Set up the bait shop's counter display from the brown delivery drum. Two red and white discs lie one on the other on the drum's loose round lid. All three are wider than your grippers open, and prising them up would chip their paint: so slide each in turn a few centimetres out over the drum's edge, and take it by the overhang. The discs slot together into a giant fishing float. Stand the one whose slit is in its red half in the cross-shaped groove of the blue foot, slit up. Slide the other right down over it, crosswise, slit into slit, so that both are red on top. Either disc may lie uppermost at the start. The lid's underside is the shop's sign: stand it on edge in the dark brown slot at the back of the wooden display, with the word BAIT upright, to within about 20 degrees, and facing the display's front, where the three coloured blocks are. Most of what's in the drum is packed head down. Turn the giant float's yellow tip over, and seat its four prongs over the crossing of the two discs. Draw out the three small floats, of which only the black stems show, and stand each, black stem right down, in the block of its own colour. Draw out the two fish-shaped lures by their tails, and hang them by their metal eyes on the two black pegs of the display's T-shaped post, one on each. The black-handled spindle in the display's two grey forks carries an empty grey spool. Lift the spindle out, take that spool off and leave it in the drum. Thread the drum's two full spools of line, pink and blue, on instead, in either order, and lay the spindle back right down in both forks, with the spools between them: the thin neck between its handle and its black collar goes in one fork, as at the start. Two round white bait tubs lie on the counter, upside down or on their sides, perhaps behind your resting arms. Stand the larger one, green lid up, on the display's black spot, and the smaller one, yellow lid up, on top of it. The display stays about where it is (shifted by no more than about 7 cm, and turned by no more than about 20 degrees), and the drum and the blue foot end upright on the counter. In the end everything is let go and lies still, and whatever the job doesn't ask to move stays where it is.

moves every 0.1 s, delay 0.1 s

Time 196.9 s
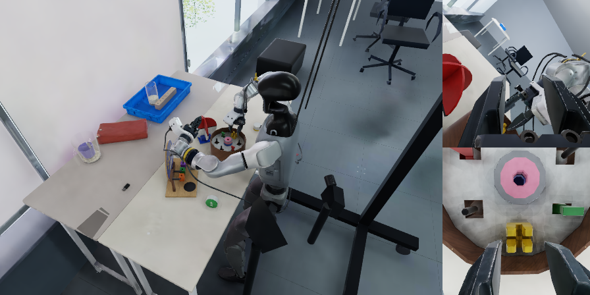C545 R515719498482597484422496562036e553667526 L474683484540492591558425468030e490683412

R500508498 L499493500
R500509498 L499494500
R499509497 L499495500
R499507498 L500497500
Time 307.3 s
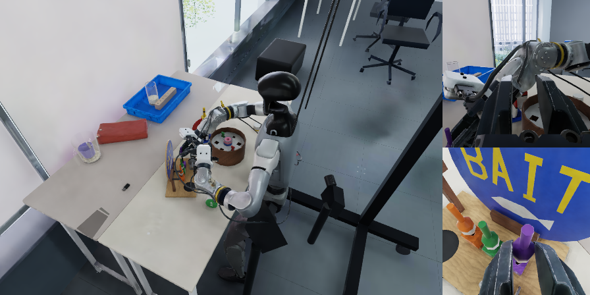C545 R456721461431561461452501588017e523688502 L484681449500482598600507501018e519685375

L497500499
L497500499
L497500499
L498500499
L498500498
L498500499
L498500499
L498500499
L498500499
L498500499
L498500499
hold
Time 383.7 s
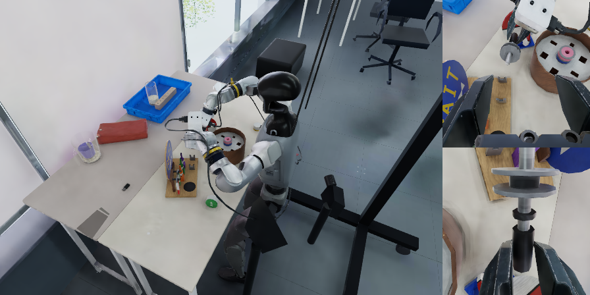C545 R473712491453581466413464534017e536668519 L476679453496562579600503503053e506663382

R509474500476503511490
R509474501476503511490
R508474501476503512490
R508475501476503512490
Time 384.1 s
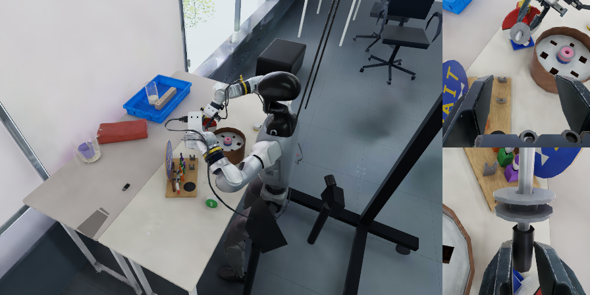C545 R477710494444568452419467548017e546671524 L476679453496562579600503503053e506663382

R508475502476503512490
R508476504476503513490e525513505
R508477505476504513490e523514503
R507476507476504514490
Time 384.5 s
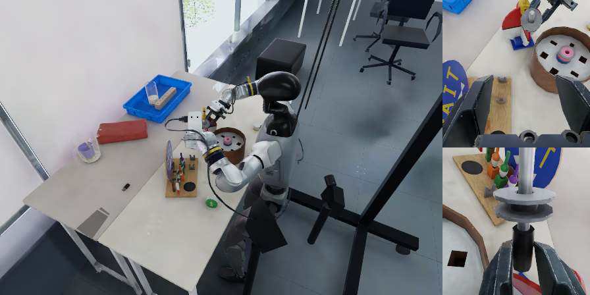C545 R482709496436549440424475561017e555675527 L476679453496562579600503503053e506663383

R506474509477505514490
R506477509478505513490 L505501514498504501500
R505480509481505512490 L509502528496507502500
R504482508484504510490 L510504533494508503500
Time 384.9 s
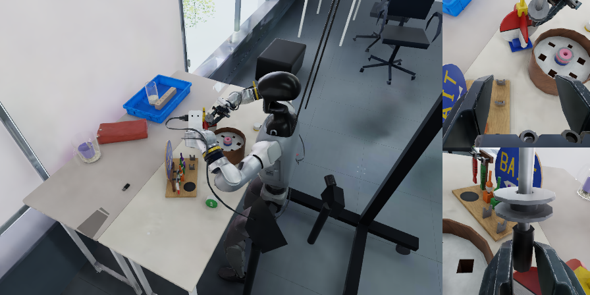C545 R485707499427525436432485572017e561680527 L479679460502562578600504495053e502663387

R505484508484504510490 L508507531492506503500
R506486507483503510490 L508507533492506503500
R505486508484503509490 L507506531493506503500
R505486509484504509490 L506506531493506504500
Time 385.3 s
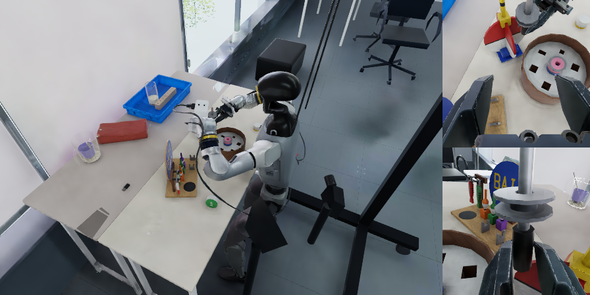C545 R487706501423509437436493577017e564684526 L484680472508568573599506484053e494663399

R506488510483505509490 L506506533494506504500
R506490510484504509490 L506505533494506504500
R503489507490503507490 L505504533494506505500
R500489505495502505490 L505503533494506505500
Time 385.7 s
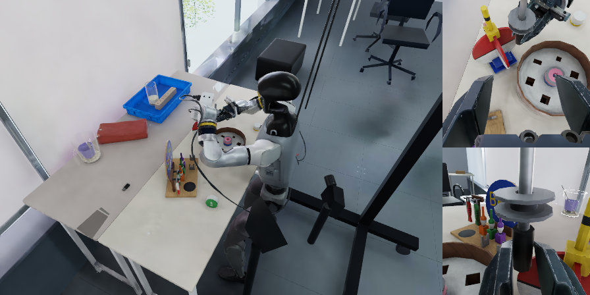C545 R489706503420496440440501580017e565687525 L488682485512573567596508474053e491661411

R500490502498501503490 L505503531495506505500
R500491502498500503490 L500502520497503504500
R500491501499500503490 L499501516497503503500
R500491501499501503490 L501499515498503503500
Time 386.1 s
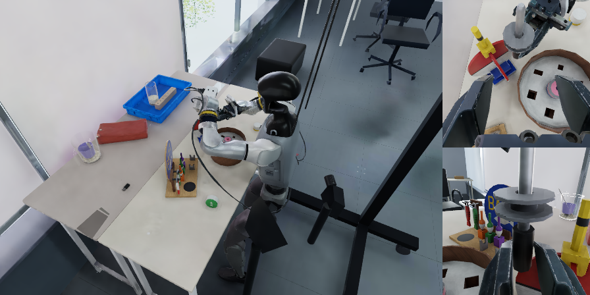C545 R489706503420495440440501580017e565688525 L489683491514576564594509468053e491659420

R499492501499501503490 L502499517498504504500
R500492500 L500499514498502504500
R500492501 L500499512498502504500
R500492500 L500498509499502503500
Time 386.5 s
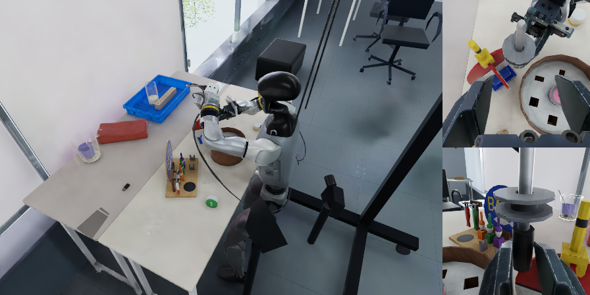C545 R489705503420494440440501580017e565688525 L491684497516578561593509464053e492657426

R500493500 L500498508499502503500
R500493500 L500497508499502503500
R500493500 L500497509499502503500
R500493501 L499498507500501503500e502501509
